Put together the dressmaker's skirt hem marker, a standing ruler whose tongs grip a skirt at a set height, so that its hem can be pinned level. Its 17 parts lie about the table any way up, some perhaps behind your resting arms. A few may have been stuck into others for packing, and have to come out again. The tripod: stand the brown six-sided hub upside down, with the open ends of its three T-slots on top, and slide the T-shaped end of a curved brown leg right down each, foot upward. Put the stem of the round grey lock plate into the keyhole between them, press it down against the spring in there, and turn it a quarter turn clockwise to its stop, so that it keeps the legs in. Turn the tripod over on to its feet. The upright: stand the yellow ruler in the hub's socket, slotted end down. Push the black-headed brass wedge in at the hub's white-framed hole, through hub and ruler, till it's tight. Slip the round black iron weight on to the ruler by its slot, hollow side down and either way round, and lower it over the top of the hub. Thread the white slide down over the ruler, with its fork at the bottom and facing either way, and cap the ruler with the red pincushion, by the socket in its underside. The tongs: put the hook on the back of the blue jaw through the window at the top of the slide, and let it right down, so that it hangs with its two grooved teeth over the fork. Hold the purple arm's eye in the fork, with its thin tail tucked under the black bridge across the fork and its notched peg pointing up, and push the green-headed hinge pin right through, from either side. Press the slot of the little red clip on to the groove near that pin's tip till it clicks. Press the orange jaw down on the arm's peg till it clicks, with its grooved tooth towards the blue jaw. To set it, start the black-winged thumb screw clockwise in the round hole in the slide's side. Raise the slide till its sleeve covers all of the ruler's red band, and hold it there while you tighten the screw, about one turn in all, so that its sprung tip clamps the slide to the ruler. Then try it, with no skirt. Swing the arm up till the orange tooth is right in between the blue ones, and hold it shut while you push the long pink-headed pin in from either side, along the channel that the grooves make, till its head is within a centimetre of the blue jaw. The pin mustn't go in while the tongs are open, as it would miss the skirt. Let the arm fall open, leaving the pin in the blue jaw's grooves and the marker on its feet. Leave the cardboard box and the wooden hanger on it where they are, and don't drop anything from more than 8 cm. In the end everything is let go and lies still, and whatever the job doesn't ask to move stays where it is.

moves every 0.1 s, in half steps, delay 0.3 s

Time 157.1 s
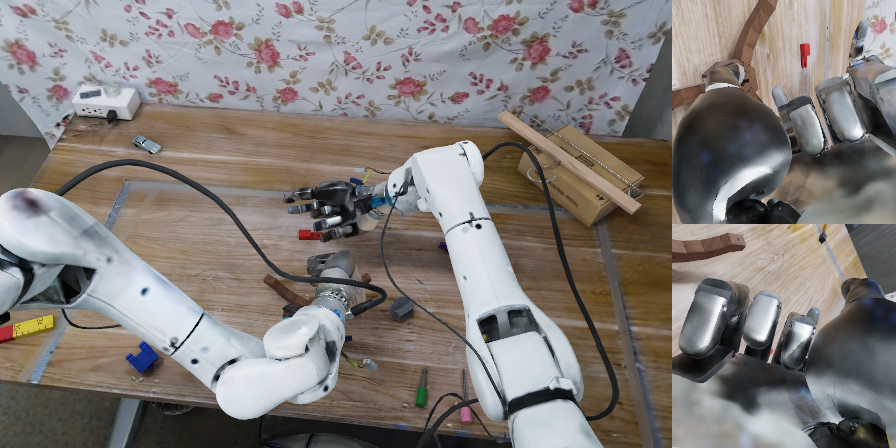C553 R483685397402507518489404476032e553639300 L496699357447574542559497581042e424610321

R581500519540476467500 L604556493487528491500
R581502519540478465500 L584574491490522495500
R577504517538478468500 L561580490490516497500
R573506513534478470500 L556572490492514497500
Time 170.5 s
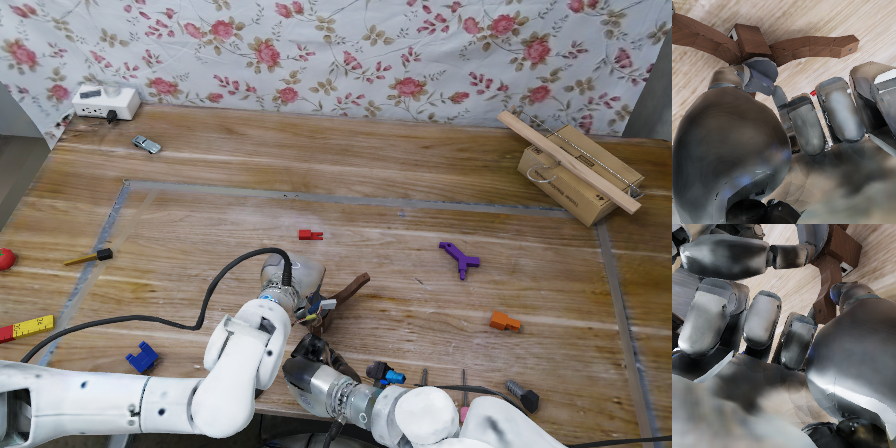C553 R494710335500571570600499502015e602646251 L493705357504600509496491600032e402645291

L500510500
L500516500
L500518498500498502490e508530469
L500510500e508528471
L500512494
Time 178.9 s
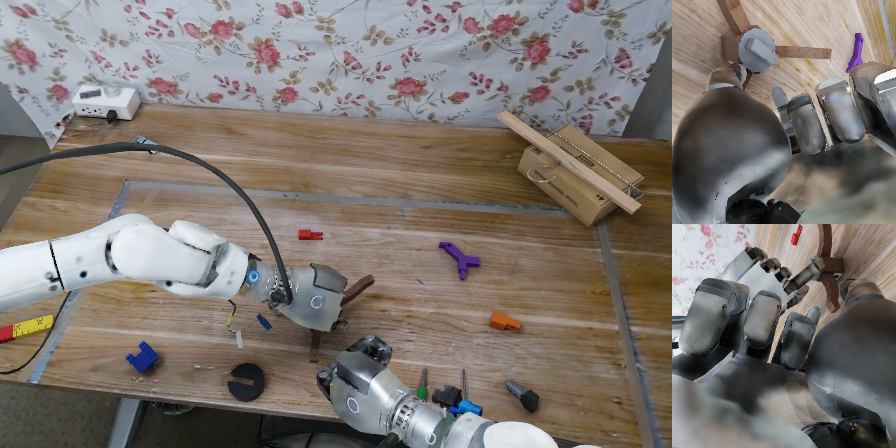C553 R511685319496583556594523473029e619615238 L494704347503587549600500494037e387618299

R653492603468552540500e485532429
R620500593481538523500
R547502543493514510500
R515496519e496514500
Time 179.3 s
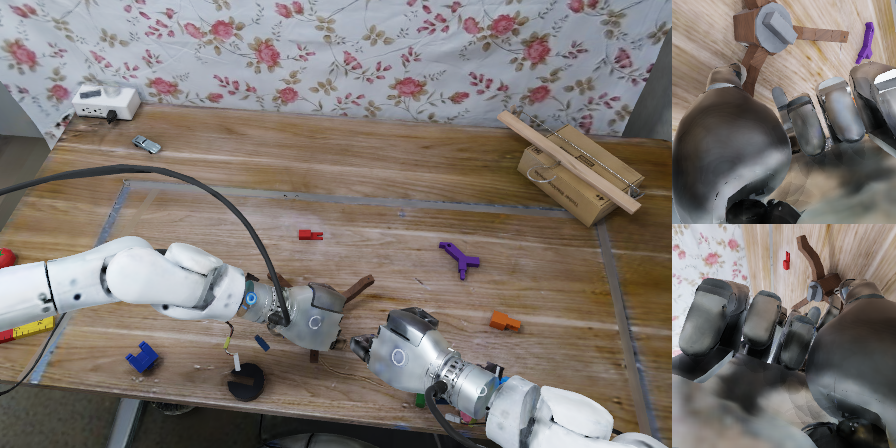C553 R525683329485590541577536448029e617618225 L493706344503587549600500494037e385620296

Re496512496
hold
hold
hold
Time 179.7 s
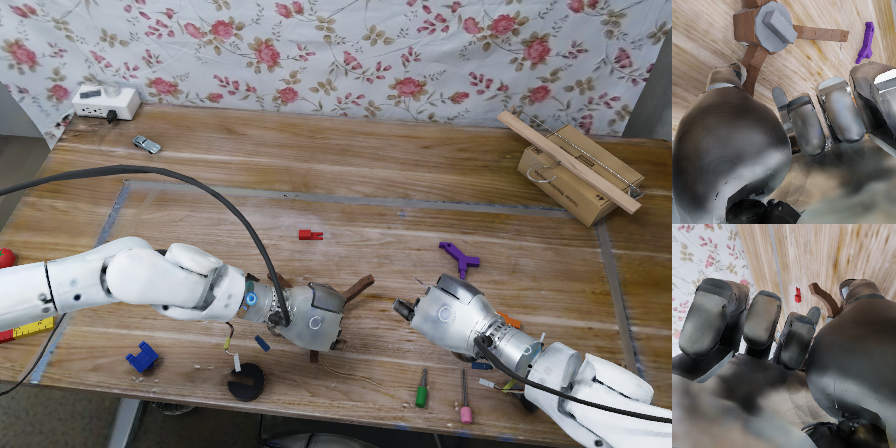C553 R535683337482591537568539438029e616620223 L493706344503587549600500494037e385620296

hold
L499514512
L498528526
L498534524
L501530512
L504528506500502502493
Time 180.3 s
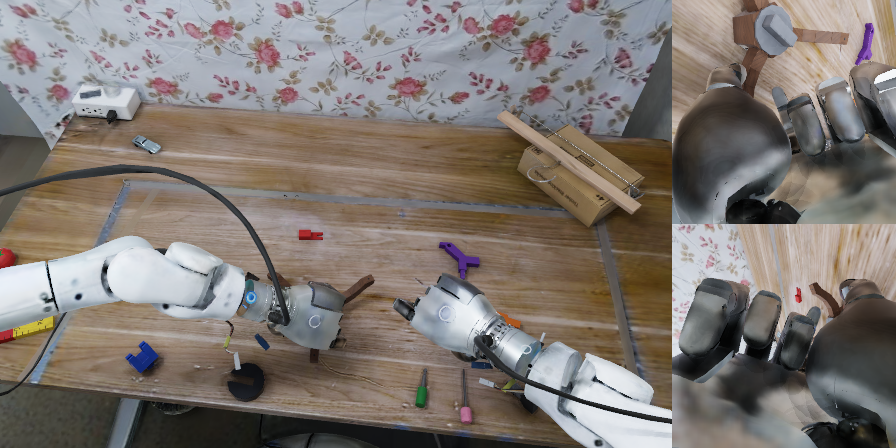C553 R535683337482591538568539438029e616621222 L493707346503587549600500494037e385620297

L504526506500500502493
L506520498498500500491
L505514492498502500493
L504508494500502500477
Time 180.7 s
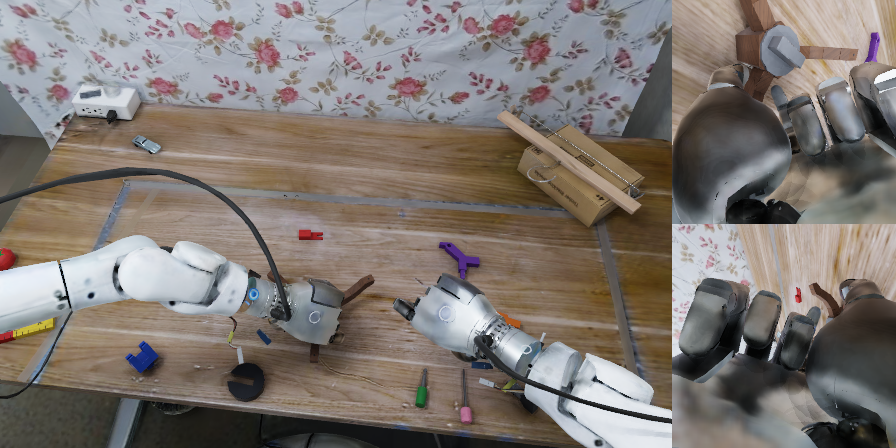C553 R535683337482591537568539438029e616621222 L493713350502587550600500494030e388622298

L502504496500500500480
L500480496500500500492
L500454496500500500492
L500436504500500500492
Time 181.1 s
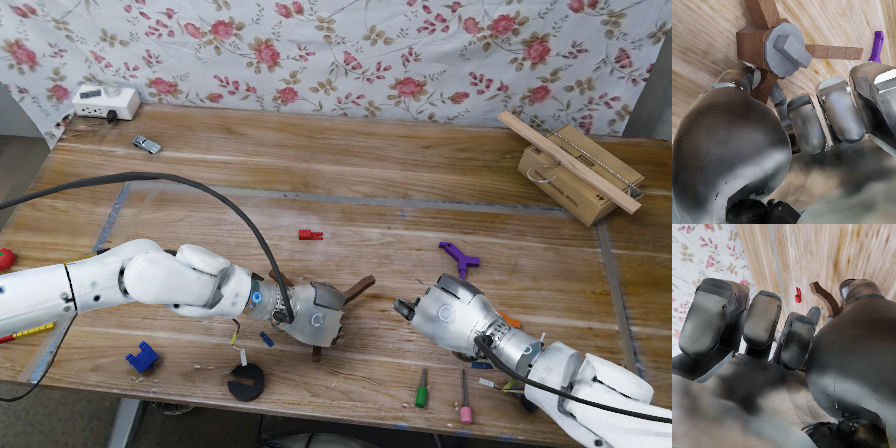C553 R535683337482591537568539438029e616621222 L494714349503587549600500494012e388623298

L501430512
L499456510
L499480508
L498496502
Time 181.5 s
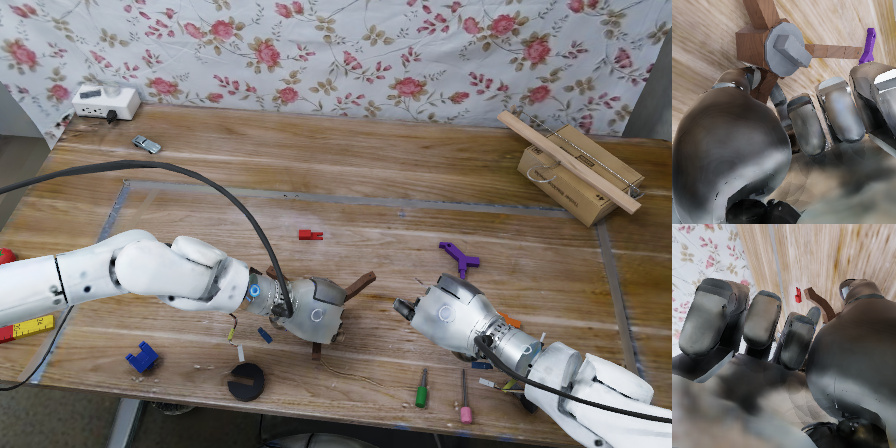C553 R535683337482591537568539438029e616621222 L494706348503588548600500494012e387620298

hold
hold
hold
hold
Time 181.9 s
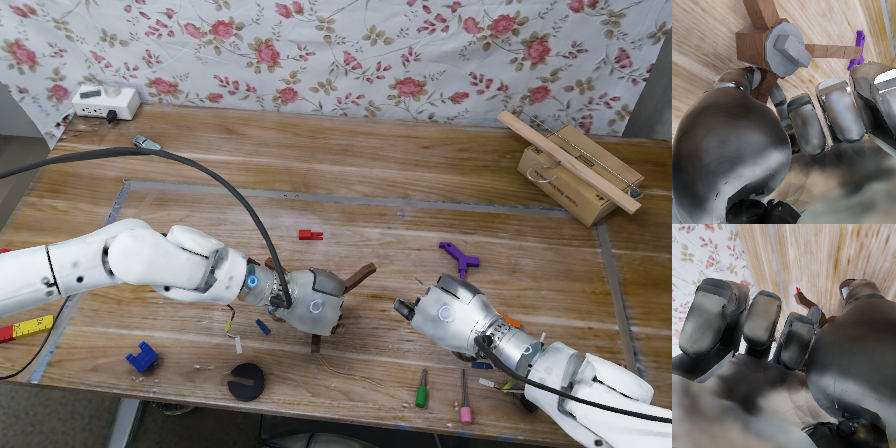C553 R535683337482591537568539438029e616621223 L494702349503587549600500494012e385618297

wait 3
R492500506487504519500 L478470501491490481492
R485498511474508540500 L454438505481480461492
R489496521471510546500e489538519 L435430516479474455492
R491496523471510546500e485546519 L433436514477472455492
R488492527471510548500 L446442509477472455492
R488494527473510546500 L452446509477472455492
R488496525473510546500 L470454504477474453492
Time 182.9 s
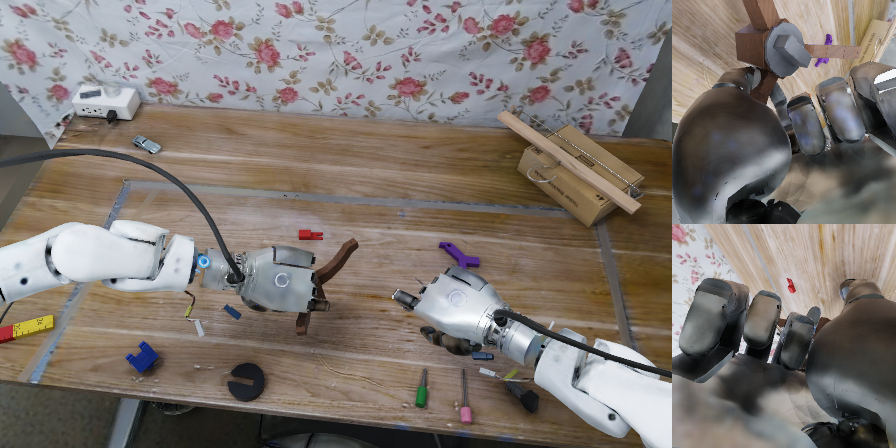C553 R532683338459589521553542426029e615625225 L488689349523590538596473508012e376614288

R487498521471510546500 L482460501477474453492
R487500521469510546500 L502468496475476455492
R487500521469510548500 L515476491473476456492
R485500521471510548505 L537478486475478453492
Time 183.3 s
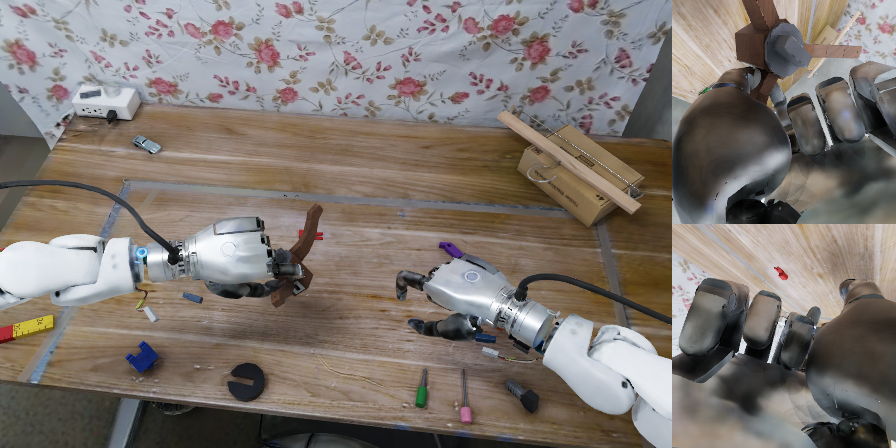C553 R528682342428570506530538413029e612633231 L482673351550581530574441533011e370612278

R485502519471510546505 L551484483475478451492
R483502517469510546500 L563488478475480453492e519568491
R483504517469510548500 L569492476477482455492e527576490
R483504515469508548500 L571490477479482457492
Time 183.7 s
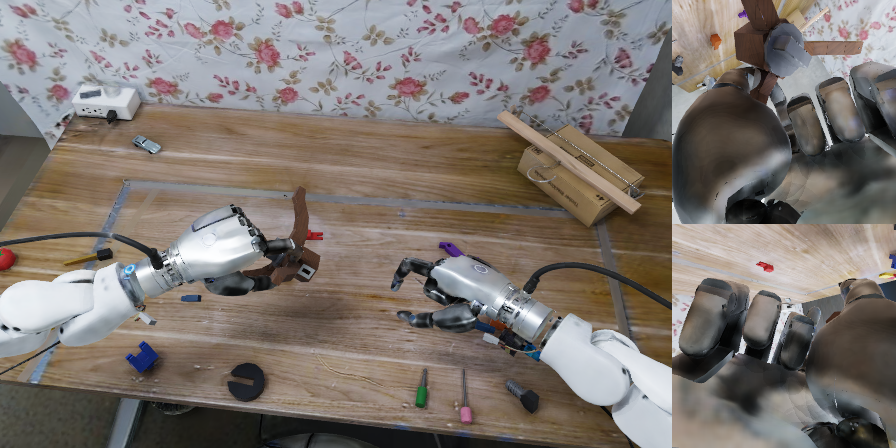C553 R525681345409541499512525404033e607642235 L488665352570565529543429555011e371618275

R483504515469508546500 L571492479480484461492
R483502517469510546500 L547496483487492477492
R483504515469510546500 L521502485496500492492
R483508511471508542500 L504504496
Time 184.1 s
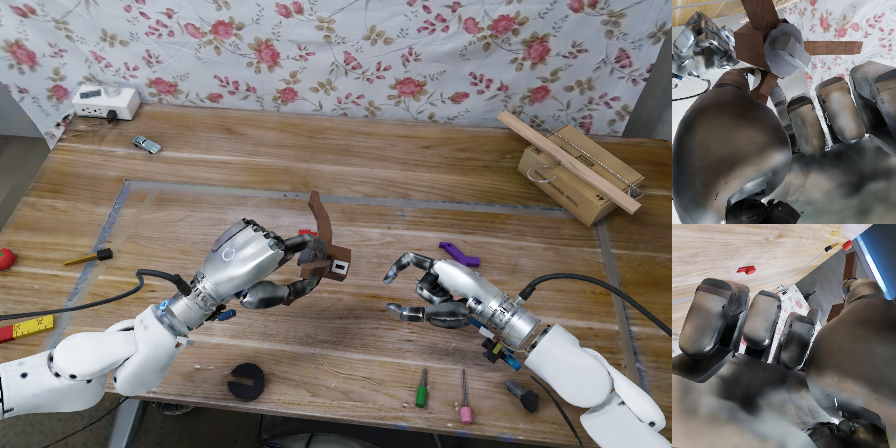C553 R523681348401511499502507400033e601649237 L498663350581549532517428568011e375628274

R485506511472508540500 Le503514486
R485504511474508538500 Le503514484
R485504509476506536500
R490508501485502519500
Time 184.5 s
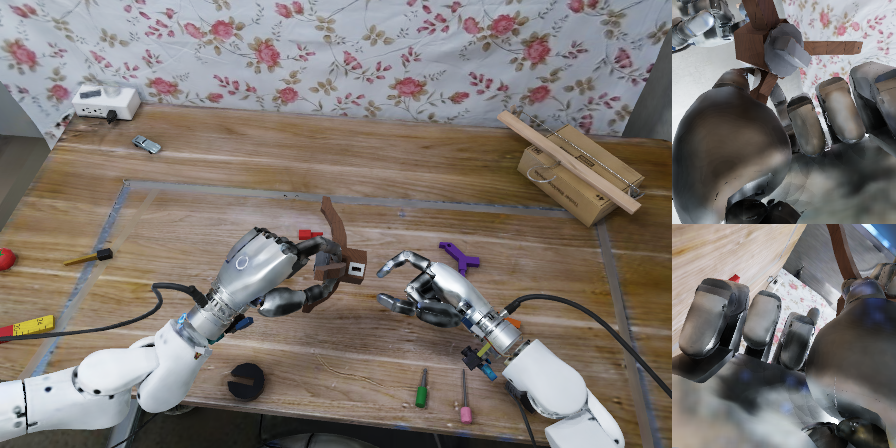C553 R520680352402479507496485401033e594656237 L502663349584545531511430570011e378633274

R496508498494502504500
hold
hold
hold
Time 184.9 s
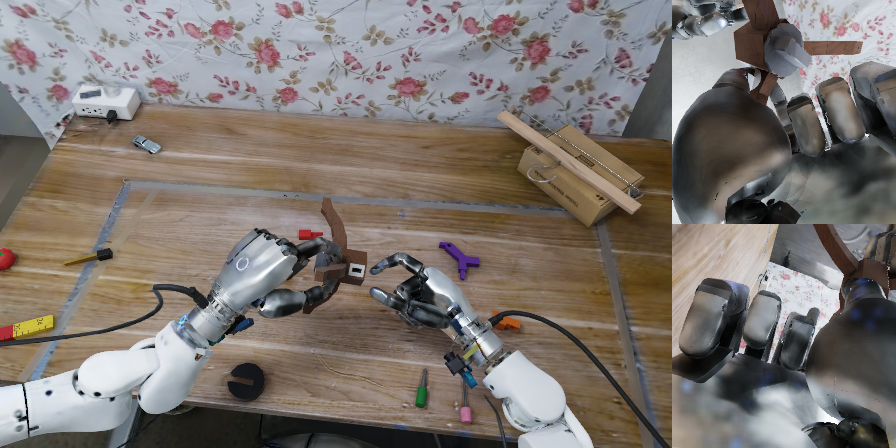C553 R518681353408463513497472404033e589659236 L502663348584545531511430571011e378634273

hold
hold
hold
hold
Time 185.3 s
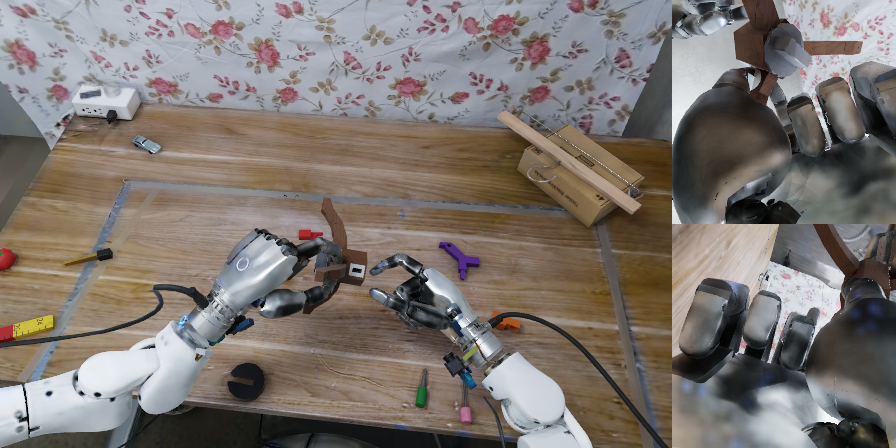C553 R518681353408463514497472404033e589659236 L502663348584545531511430571011e378635273

R476498494500500502500
R451496487500502504500
R439494484498502506500
R445496483498500506500
R461496488
R470496494
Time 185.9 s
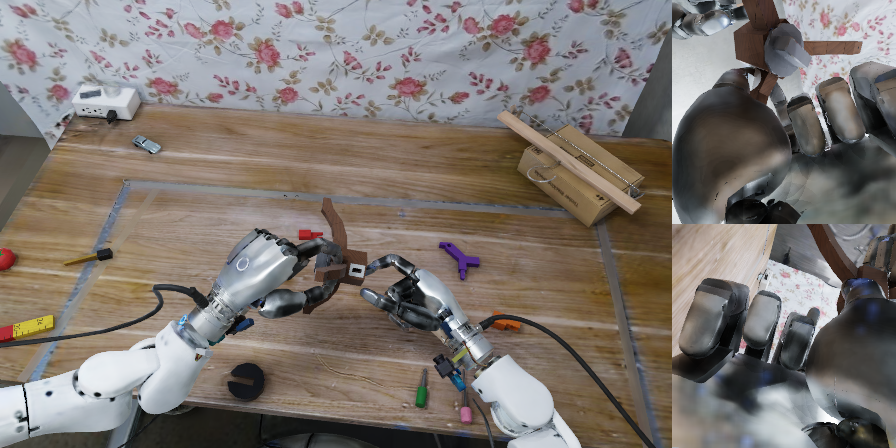C553 R513680352409462515496472404033e587660235 L502663348584545531511430571011e378635273

R474494498500502502500
R474492498
R482494497
R488496499498498502493
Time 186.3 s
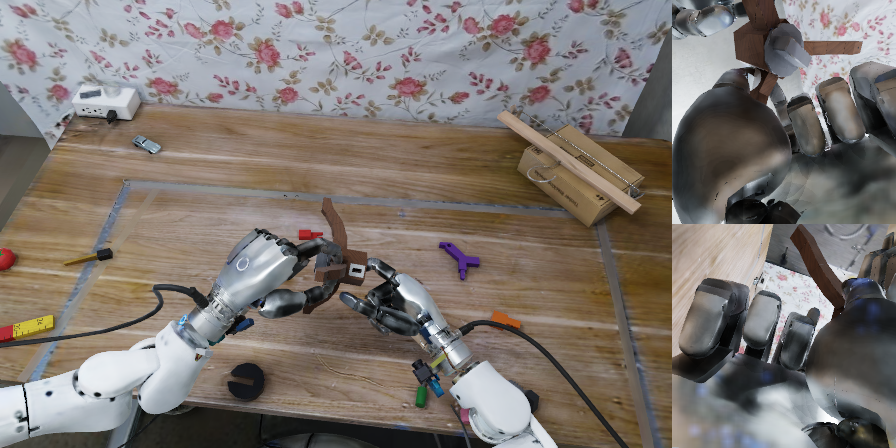C553 R505679351410460516495472404033e584662233 L502663348584545531511430571011e378635273

R486496501498498502493
R482492503
R484490503
R490490505502500500494
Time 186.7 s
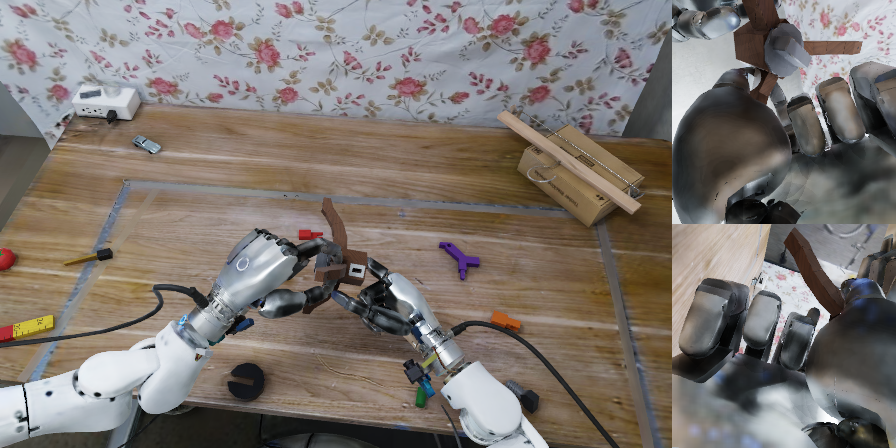C553 R503679351410460516495471404031e583663233 L502663348584545531511430571011e378635273

R490490505502500500494
R492492503500500500478
R494494500500500502480
R498498500500500502493
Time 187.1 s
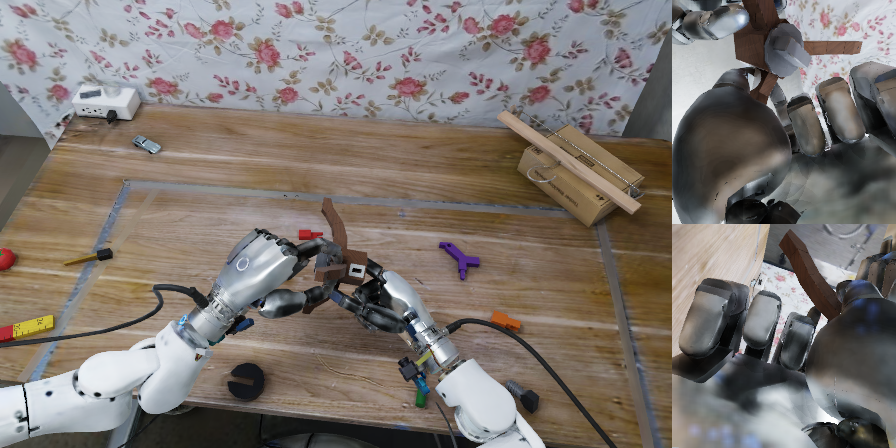C553 R501678351410460516496471404023e583663233 L502663348584545531511430571011e378635273

R498498498500500500493
R498498498500500500493
hold
hold
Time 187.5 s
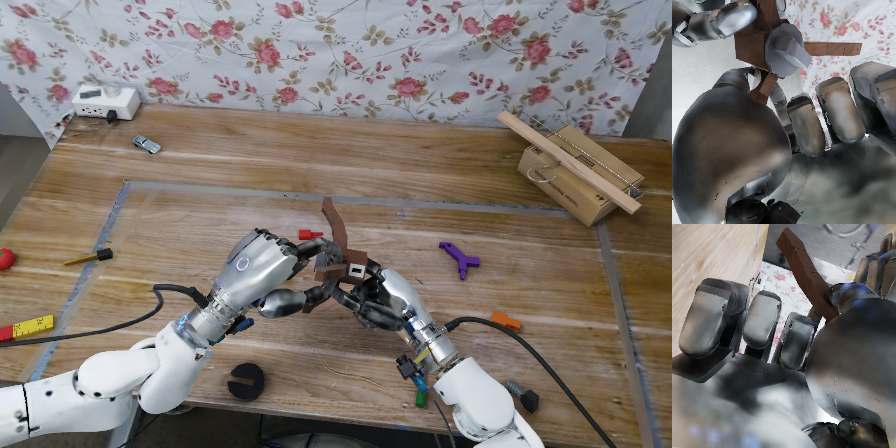C553 R500677352410459517495471404011e583663233 L502663348584545531511430571011e378635273

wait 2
L500500500500500500525
L500500500500500500525
L500500500500500500515
hold
L484490495
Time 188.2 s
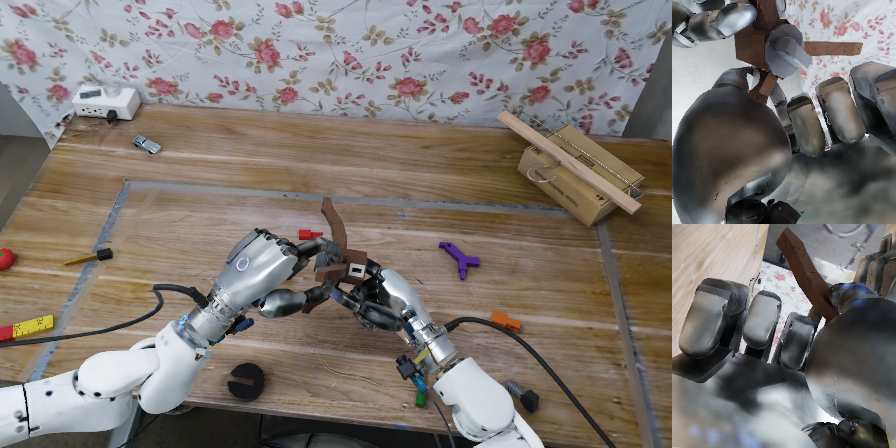C553 R500677351410459517495471404011e583663233 L502663348584545531511430571028e378635273

L469484490
L463484488
L478492493
L482494495e489494479
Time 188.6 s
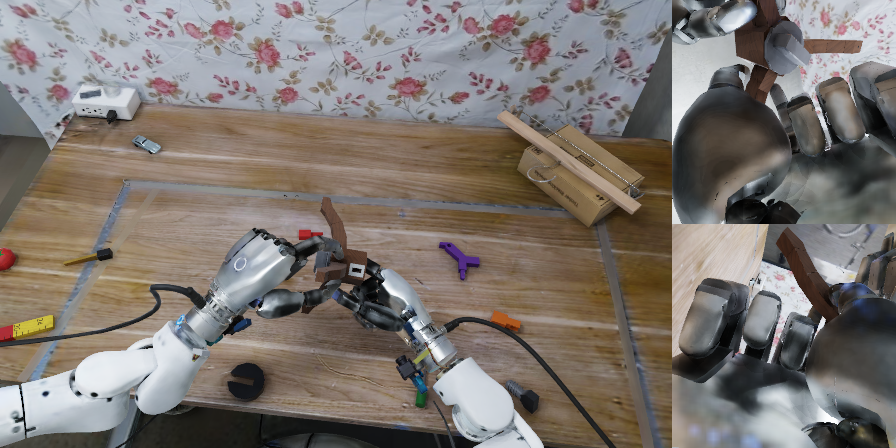C553 R500677351410459517495471404011e583663233 L501662347584544531511430571029e377634272

L482492493e490496477
L480494493
L484496493
L486494495
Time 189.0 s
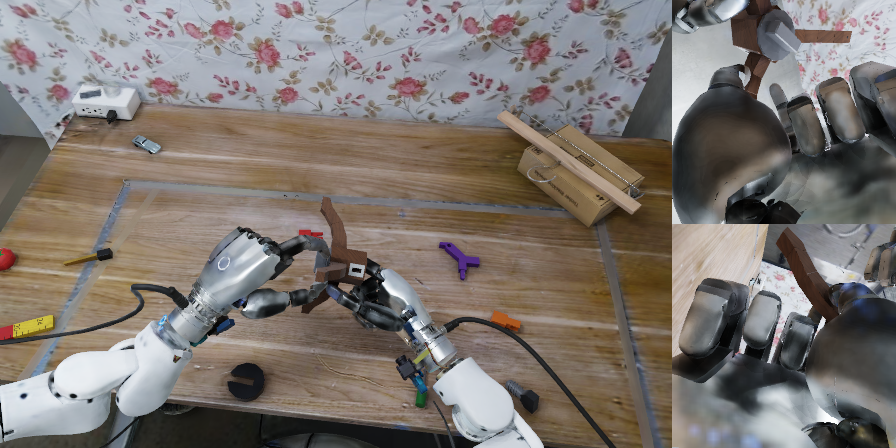C553 R500677351410459517495471404011e583663233 L496659346584544532511430570029e374630269

L486494495
L486494495
L490496497e495500482
L494498498e497504486
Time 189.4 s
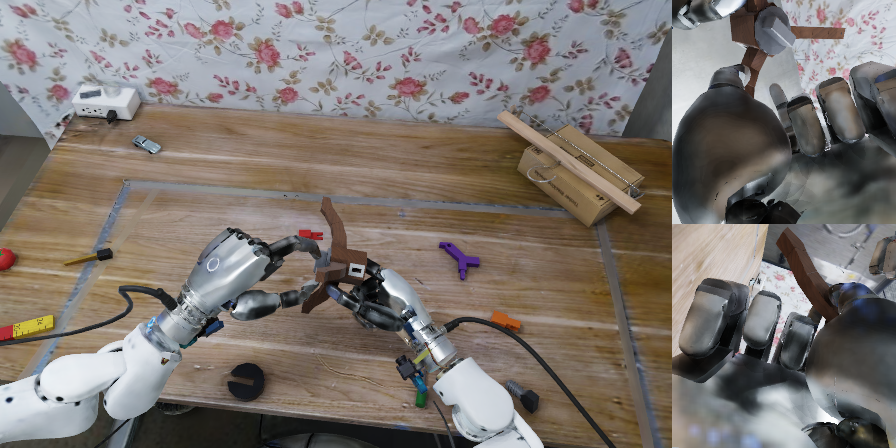C553 R500677351410459517495471404011e583663233 L493658345584544531511430570029e372628267

hold
hold
hold
hold
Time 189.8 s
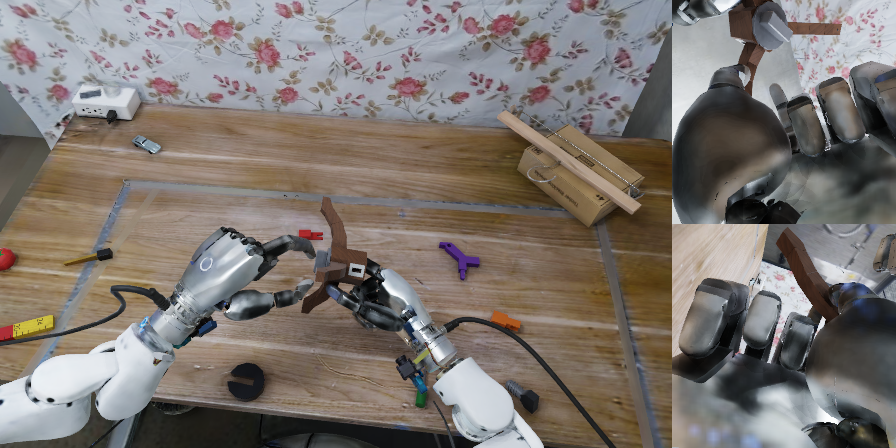C553 R500677351410459517495471404011e583663233 L492657344584544531511430570029e371628265

R523502485505496482493
R548502467508490463493
R570502464511490453493
R570502460511490451493
R564508462511488449493
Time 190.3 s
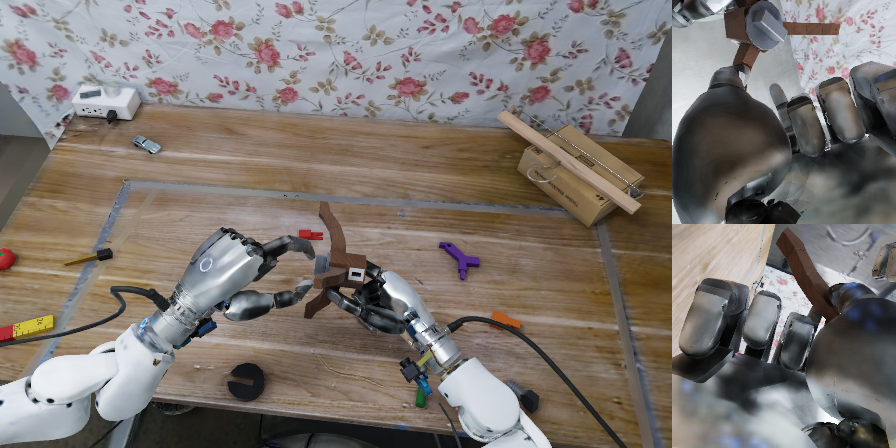C553 R504678348405470512496474404011e589658232 L492657344584544531511430570029e371628265

R560510466513488447493
R553514481513488445493
R545518487513488445493
R534522502513488447493
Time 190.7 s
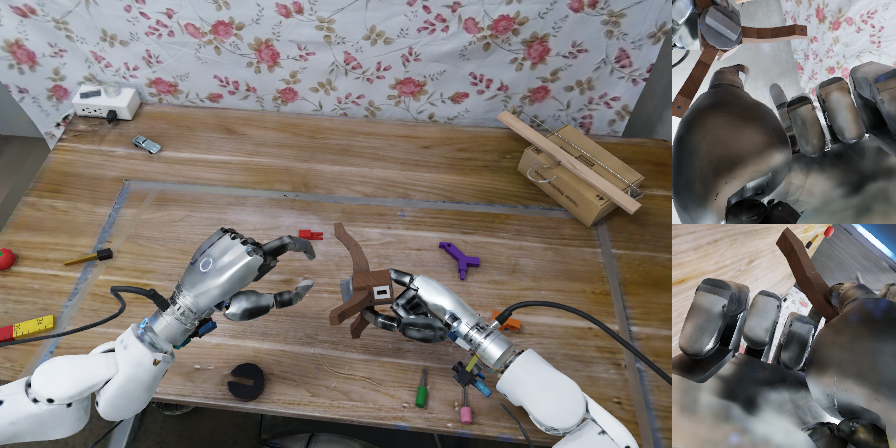C553 R516679341400505503496484401011e605643229 L492657344584545531511430570029e371628265

R523526513511486447493
R510532529513486445493
R499530544515486447493
R484534559515486449493e478540568
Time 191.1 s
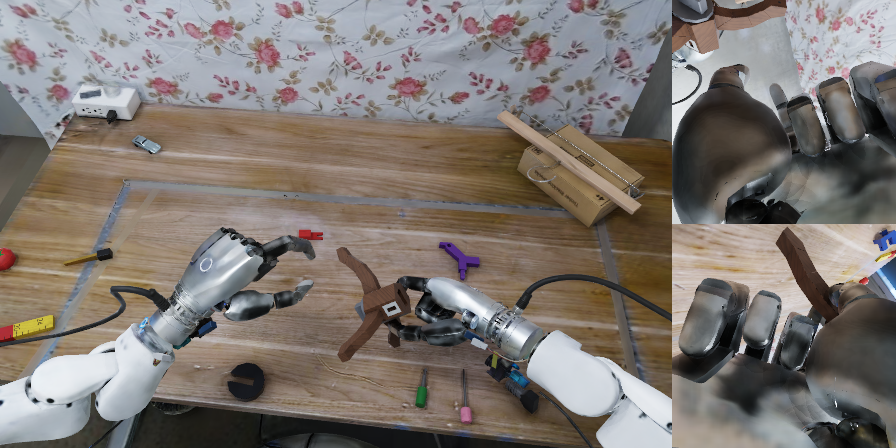C553 R523685339408539497500491400011e612632232 L492657344584545531511430570029e371628265

R475534574515488451493e463558582
R459532585513488455493
R451536587513486455493
R453532585514488461493
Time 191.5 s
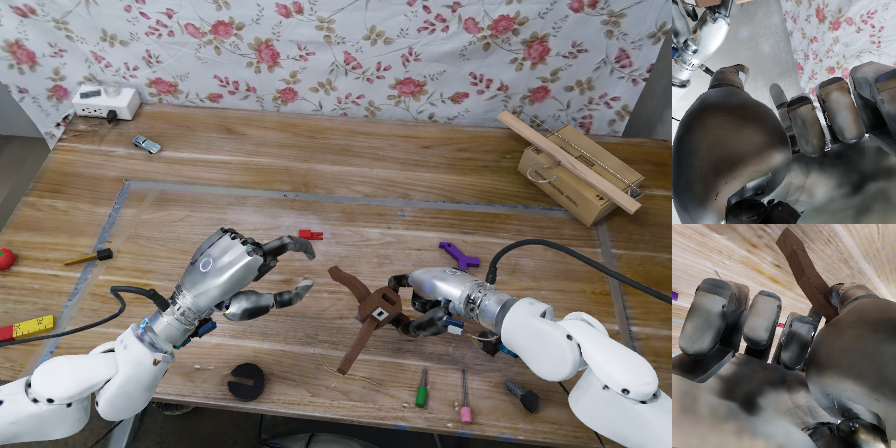C553 R524697347432573493508498400011e611634243 L492657344584545531511430570029e371628265

R455530575510490465493
R462530569508492467493
R464530564508492471493
R477516542505496484493
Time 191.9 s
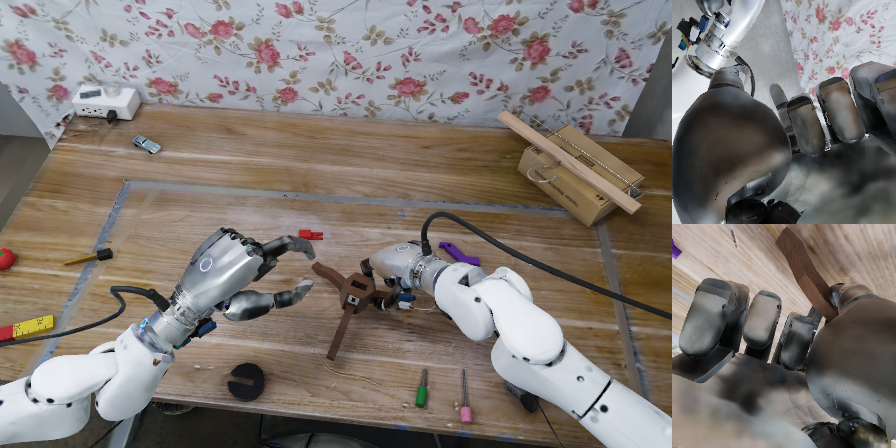C553 R516708363463593495517502402011e599645262 L492657344584545531511430570029e371628265

R489502517
R500496506
R502496506
R500498504
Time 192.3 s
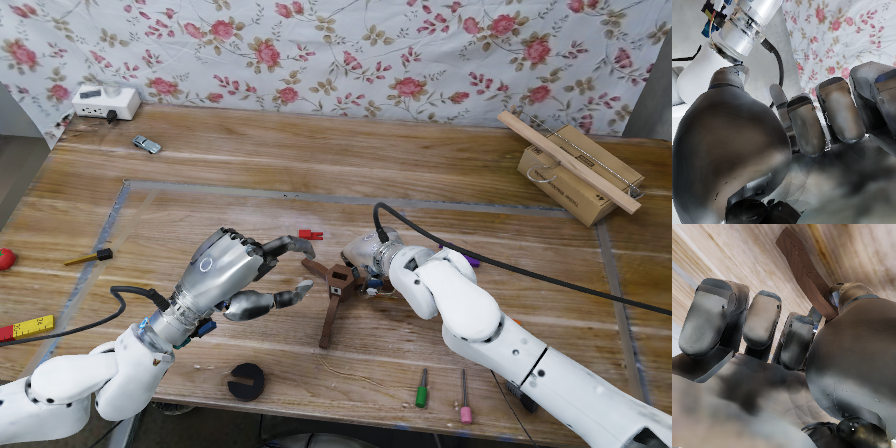C553 R511712370475597497521503402011e591648272 L492657344584545531511430570029e371628265

R500498504
hold
hold
hold
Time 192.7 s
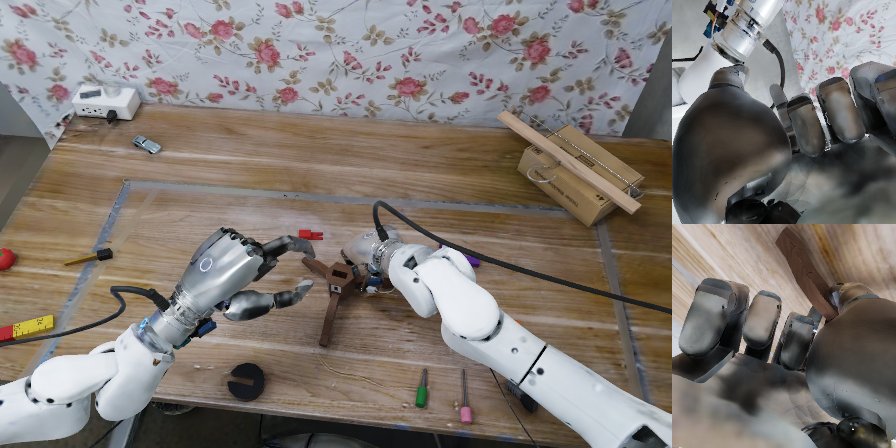C553 R511712371475597498521503402011e591648273 L492657344584545531511430570029e371628265

hold
R500508500500502502493
R500514500500506502493
R500518498498506502493
R498520496498506502493
R498514498
R498514496
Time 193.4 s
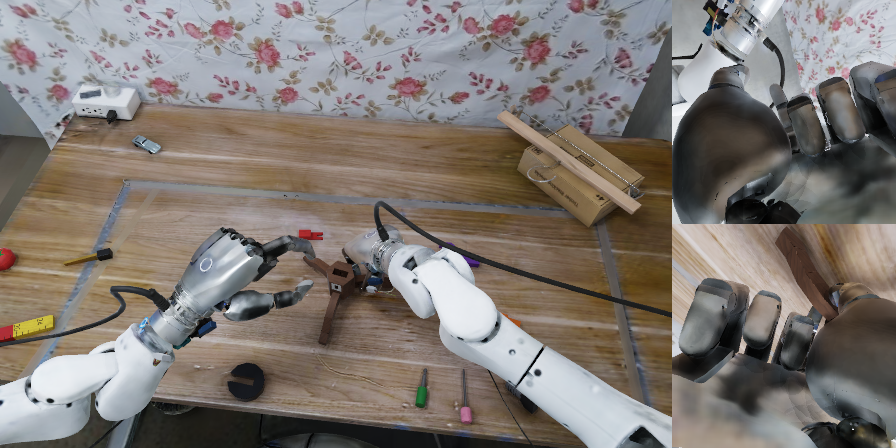C553 R512713372475597499518503402011e590648273 L492657344584545531511430570029e371628265

R498514496
R500512496
R498508496
R498506496
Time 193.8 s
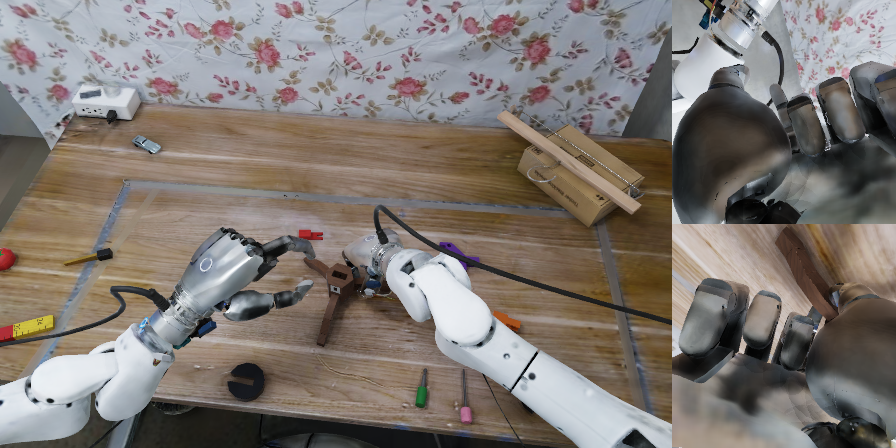C553 R512715372474597499516503401011e589649272 L492657344584545531511430570029e371628265

R500506496
R500506494
R500506494
R500506496
R500504496
R500504496
R500504496
R500504496
R500502496
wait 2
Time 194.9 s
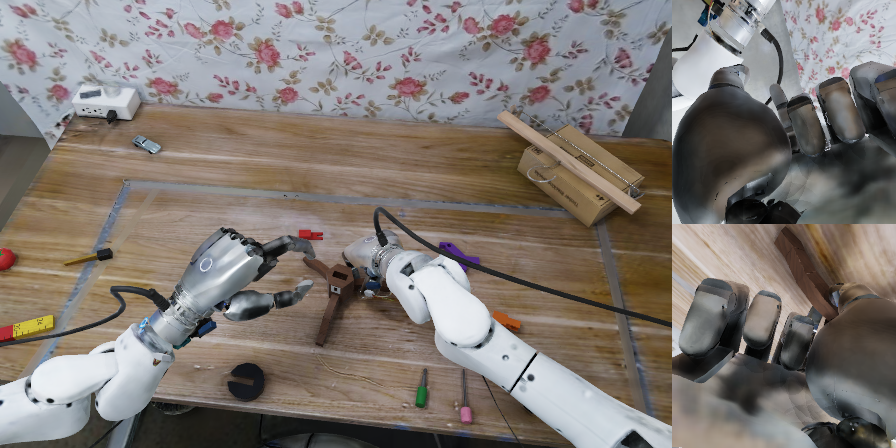C553 R511716372474596499516504401011e589650272 L492657344584545531511430570029e371628265

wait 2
R500500500500500500525
R500500500500500500525
R504496500500500500514
R511484509
R515462511
R515444511
R515432513
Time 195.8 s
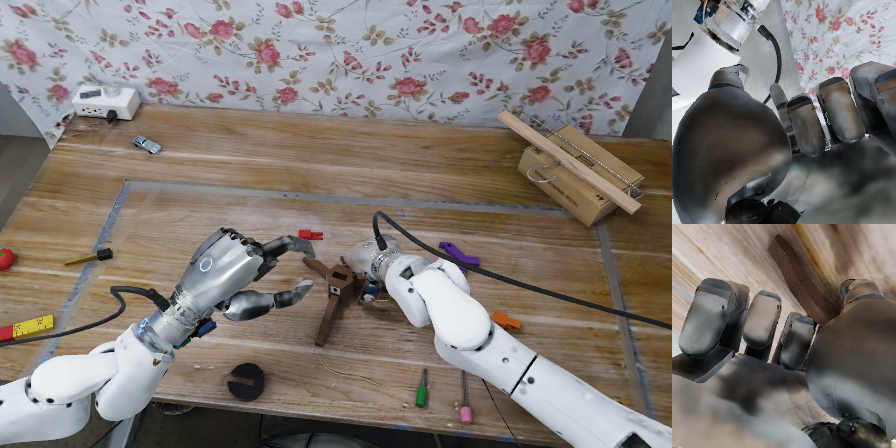C553 R511717370474596498516502401029e589649272 L492657344584545531511430570029e371628265

R517428517
R511450517
R505472516
R501486512
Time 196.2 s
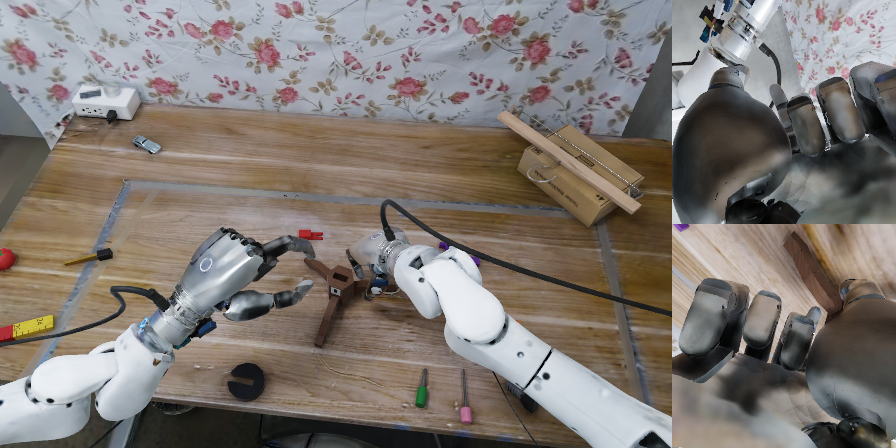C553 R514709369474596496517501401029e592647271 L492657344584545531511430570029e371628265

R503488512
R503488512
R503488512
R503490510
R500494506
R500496504
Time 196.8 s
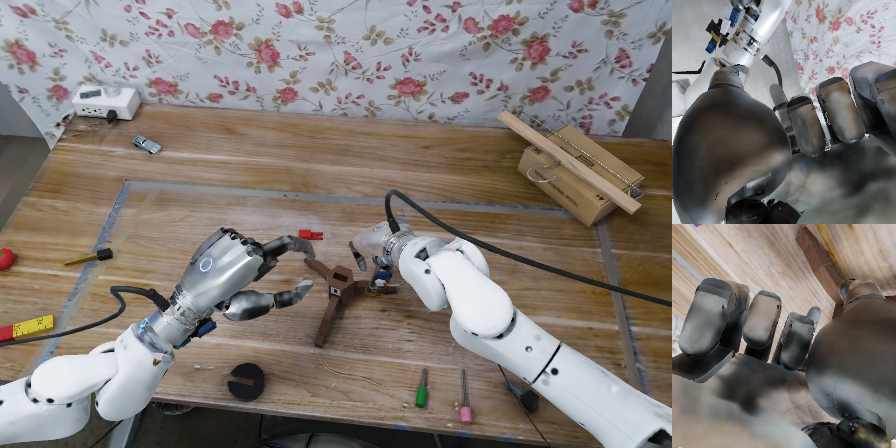C553 R515706370474596498516502401029e593646272 L492657344584545531511430570029e371628265

hold
hold
hold
hold
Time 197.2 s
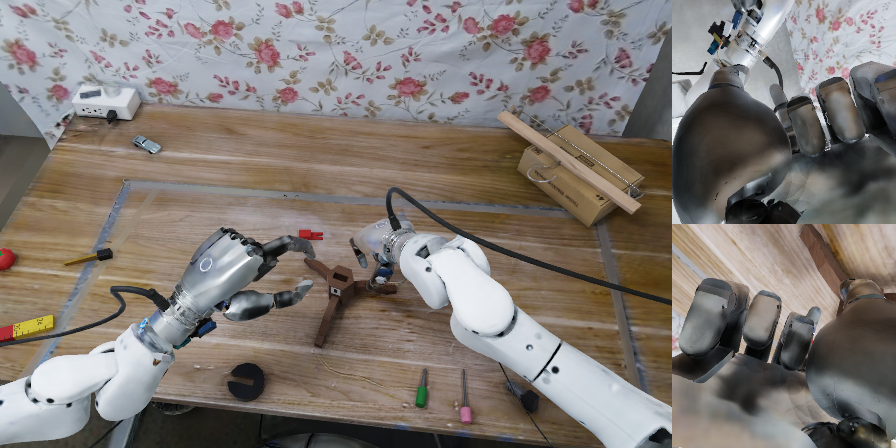C553 R515705371474596499516503401029e593646272 L492657344584545531511430570029e370625264

L450524505491488519500
L400548510484478537500
L376558508481474545506
L374558506481474545506
L362568503475470550505e484454381
L334582505470462560500e489476354
L300594511466454570505e492488342
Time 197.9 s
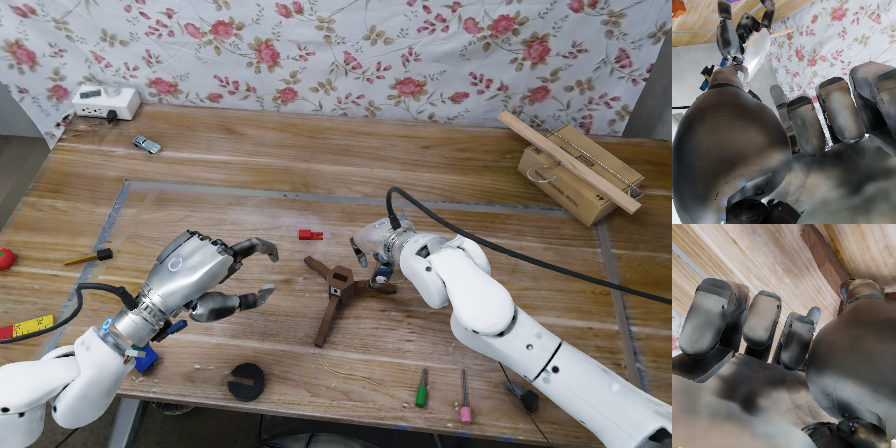C553 R515705371474596499516503401029e593646272 L477664347569562537514438577033e366615258

L265600517463448579500e494490346
L237602519461442583505e496486368
L231596519463440581500e496480406
L268580511468448568500e497482460
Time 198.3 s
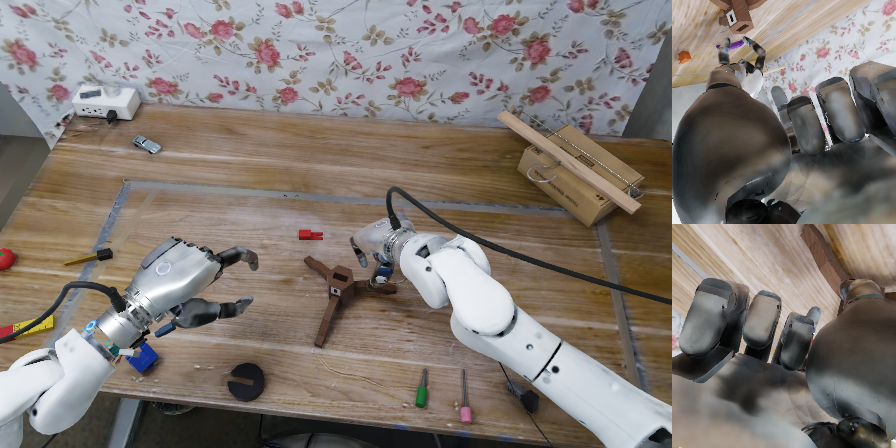C553 R515705371474596499516503401029e593646272 L466673348551578536519449584038e365614247

L350556506479464547500
L388552509481474541500
L390556511481476543500e501486574
L389554515481476545505e505498584
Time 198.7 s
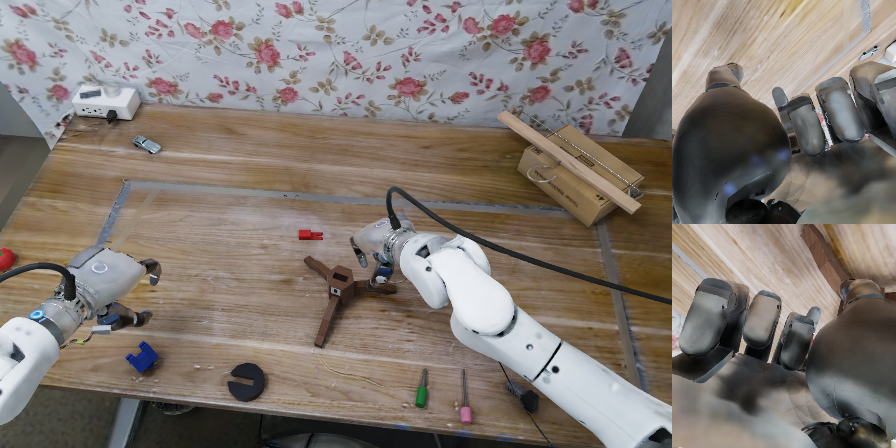C553 R515705371474596499516503401029e593646272 L419693352492597522503478598042e364612237

L389554517481476543505
L395544525485478541500
L394542529484476539500e527608520
L411544526486476533500e535612516
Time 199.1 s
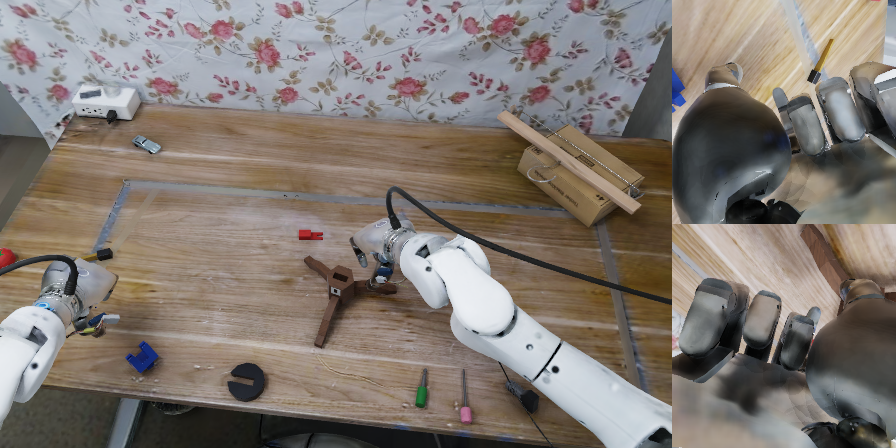C553 R515705371474596499516503401029e593646272 L399704352464593505492491599044e365612247

L437540522491478523500
L447534517491484521500
L445534514489484521500
L471520512495490510500
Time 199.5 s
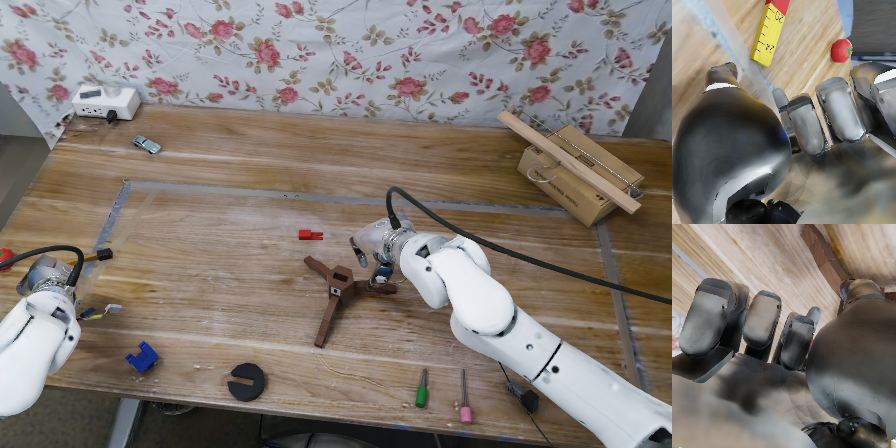C553 R515705371474596499516503401029e593646272 L378712355440579488478498598045e369627253

L499508508
L506500506
L504502502
L504502502
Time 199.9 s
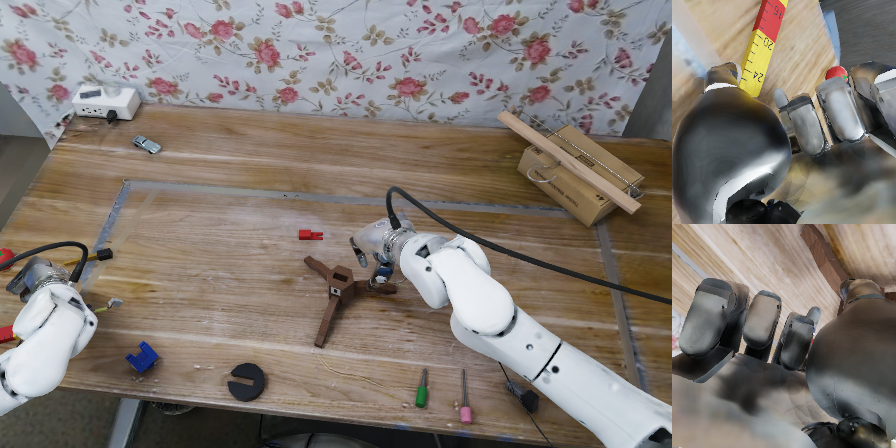C553 R515705371474596499516503401029e593646272 L369717357433571479470500595045e373635257

L504502502
hold
hold
hold
hold
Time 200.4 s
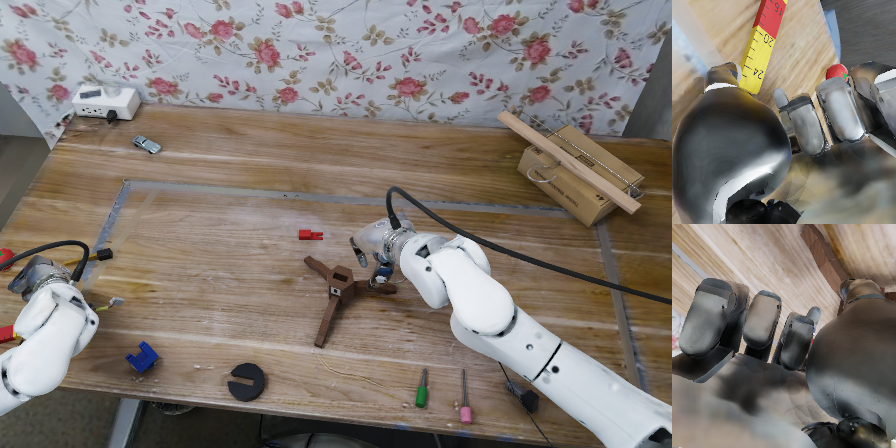C553 R515705371474596499516503401029e593646272 L369718357433571479470500595045e373635257

L479500491
L461502484
L457506483500500502496
L465510486
L475516488
L477516491
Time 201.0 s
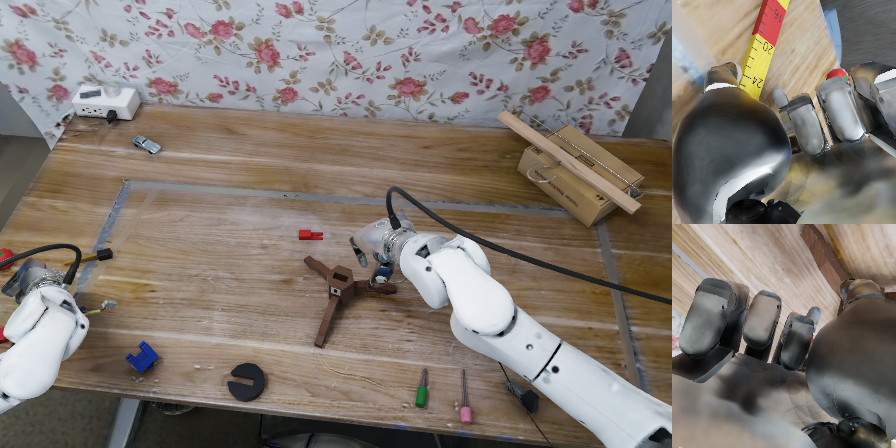C553 R515705371474596499516503401029e593646272 L366718356434572480471500596045e372633256

L488512497500498500490e505514488
L496510500500498500490e507518490
L502508498500498498465
L500504496500500498468
